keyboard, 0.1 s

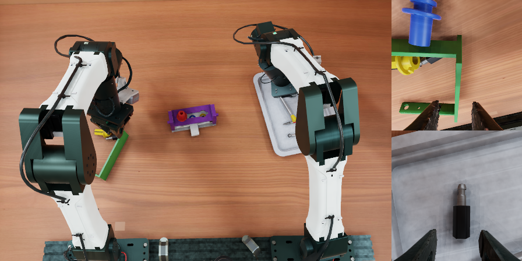R 260 863 423, 50 87 2, -3 4 -100, 33. L -224 815 279, -4 93 -36, 91 -11 -39, 25. Camera 892, -2 95 33, 100 2 0

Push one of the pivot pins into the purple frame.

-
